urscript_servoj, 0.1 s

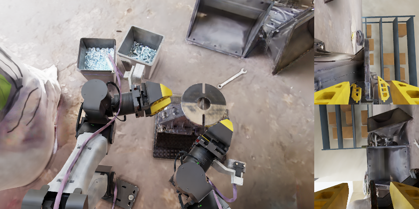R joints 60 51 14 37 78 91, 238 -80 220, 95 -31 0, 0 2 -100, 45. L joints 16 61 17 44 74 -91, 261 80 218, 53 -85 0, 1 1 100, 43. Camera 17 30 785, 35 11 -93, 37 -93 3
servoj([1.0504, 0.8988, 0.2516, 0.6425, 1.3653, 1.5946]) # right
rq_move(133) # right
servoj([0.2823, 1.0583, 0.2900, 0.7673, 1.2990, -1.5806]) # left
rq_move(138) # left

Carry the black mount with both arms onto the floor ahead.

servoj([1.0577, 0.9020, 0.2467, 0.6366, 1.3661, 1.5820]) # right
servoj([0.2823, 1.0591, 0.2900, 0.7673, 1.2990, -1.5806]) # left
rq_move(135) # left
